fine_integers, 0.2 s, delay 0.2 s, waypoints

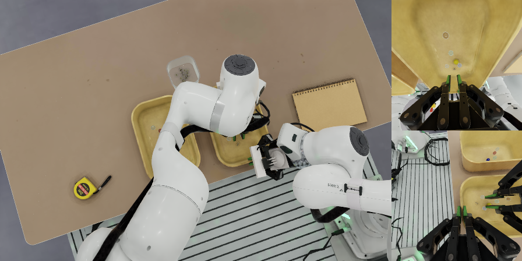R 270 -112 65, 12 58 -81, 99 -5 11, 5. L 352 -93 61, -36 4 -93, -12 -99 0, 16. Camera 258 66 1251, 13 -4 -99, -33 -94 0
26970,-11159,6476,-19209,-18991,-7302,506,35236,-9332,6063,-30667,1859,5673,1644

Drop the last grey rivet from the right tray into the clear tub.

26970,-11194,6404,-19190,-19013,-7264,5,34499,-9385,3997,-30707,1776,5538,1645
